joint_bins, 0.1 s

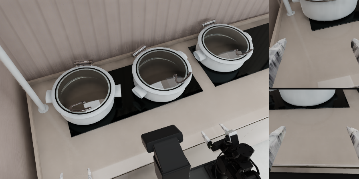R joints -2 10 -1 -4 6 3, 143 -320 151, 97 7 -22, 6 -100 -7, 101. L joints -2 12 -1 -9 -3 8, 147 316 173, 98 -9 -16, -12 -98 -15, 101. Camera -111 148 1120, 51 -17 -84, -32 -95 0

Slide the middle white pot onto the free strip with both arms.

120 147 127 114 134 142 255 100 158 128 104 150 137 255
